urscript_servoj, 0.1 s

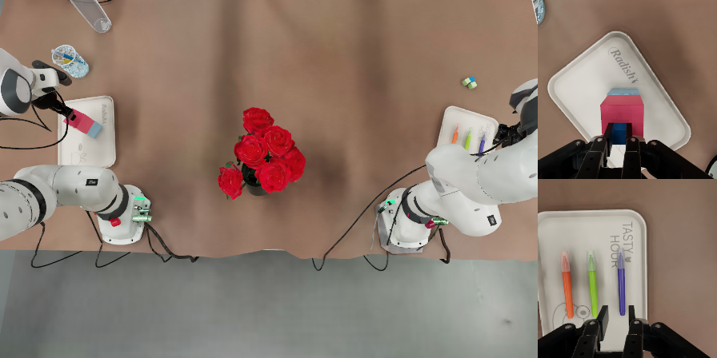R joints -70 -10 15 -157 5 147 -40, 221 -850 113, 0 0 -100, -33 -94 0, 29. L joints -1 -27 35 -163 23 138 39, 297 704 146, -1 0 -100, -43 -90 0, 19. Camera -158 -11 1122, 23 0 -97, 1 -100 0
servoj([-1.2235, -0.1742, 0.2592, -2.7429, 0.0903, 2.5739, -0.6961]) # right
rq_move(170) # right
servoj([-0.0193, -0.4638, 0.6028, -2.8455, 0.3972, 2.4032, 0.6862]) # left
rq_move(199) # left

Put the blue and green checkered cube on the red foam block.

servoj([-0.0291, -0.4488, 0.6130, -2.8523, 0.3880, 2.4375, 0.6830]) # left
rq_move(129) # left
